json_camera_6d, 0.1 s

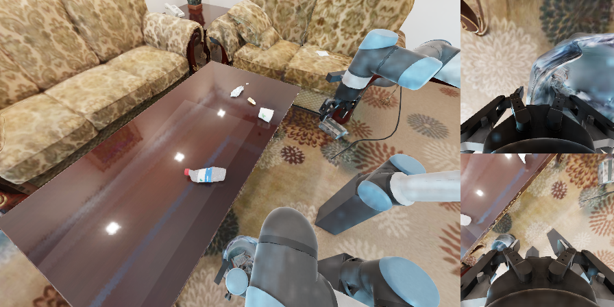R 412 -145 724, -2 60 80, 96 -21 18, 85. L 20 613 847, -1 60 80, 51 -69 52, 60. Camera 1297, 1 -60 -80
{"right": {"position": [0.412, -0.145, 0.724], "rotation": [-0.274, -0.769, 0.578, 0.962, -0.209, 0.177], "gripper": 0.085}, "left": {"position": [0.020, 0.613, 0.847], "rotation": [-0.862, -0.410, 0.300, 0.508, -0.688, 0.519], "gripper": 0.060}}

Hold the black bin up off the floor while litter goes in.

{"right": {"position": [0.412, -0.145, 0.724], "rotation": [-0.274, -0.769, 0.578, 0.962, -0.209, 0.177], "gripper": 0.085}, "left": {"position": [0.019, 0.619, 0.857], "rotation": [-0.861, -0.412, 0.298, 0.508, -0.686, 0.520], "gripper": 0.020}}
